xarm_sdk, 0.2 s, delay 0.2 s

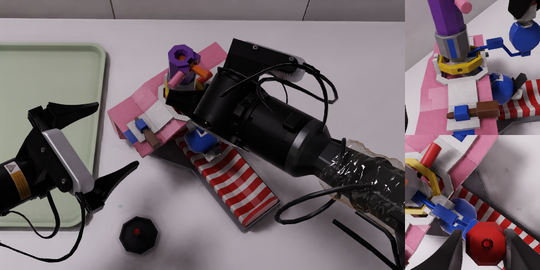R 317 -29 200, 42 -3 -91, -26 -96 -9, 28. L 283 138 197, 60 -74 -31, -80 -59 -15, 98. Camera -28 -8 864, 43 2 -90, 2 -100 -1
right.set_servo_cartesian([317.3, -29.2, 200.3, -174.2, -24.1, -17.3])
right.set_gripper_position(237)
left.set_servo_cartesian([283.0, 137.5, 197.1, -154.6, -69.7, -77.7])
left.set_gripper_position(834)

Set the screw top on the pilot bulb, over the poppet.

right.set_servo_cartesian([318.3, -30.1, 200.2, -173.6, -25.4, -9.7])
right.set_gripper_position(389)
left.set_servo_cartesian([282.9, 137.5, 197.0, -154.6, -69.6, -77.7])
left.set_gripper_position(847)
